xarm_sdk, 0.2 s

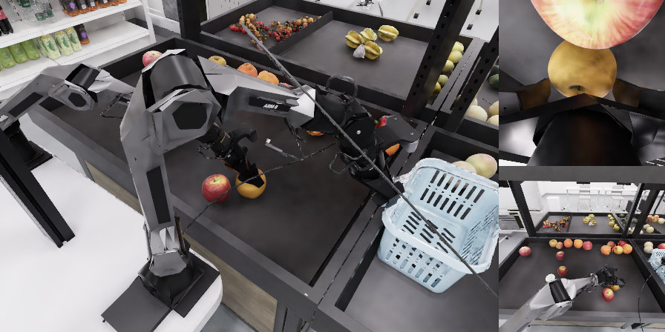R 338 -539 222, 40 -30 -86, 59 81 -1, 86. L 340 -238 67, 33 -49 -81, 53 80 -27, 84. Camera -153 -583 700, 57 42 -70, 58 -81 0
right.set_servo_cartesian([338.1, -538.9, 222.2, -179.5, 30.4, 144.0])
right.set_gripper_position(848)
left.set_servo_cartesian([340.3, -237.6, 66.9, -161.3, 31.3, 156.8])
left.set_gripper_position(837)

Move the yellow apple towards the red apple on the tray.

right.set_servo_cartesian([338.2, -538.8, 222.3, -179.5, 30.4, 144.0])
right.set_gripper_position(847)
left.set_servo_cartesian([339.3, -236.8, 60.0, -161.6, 30.9, 156.7])
left.set_gripper_position(850)
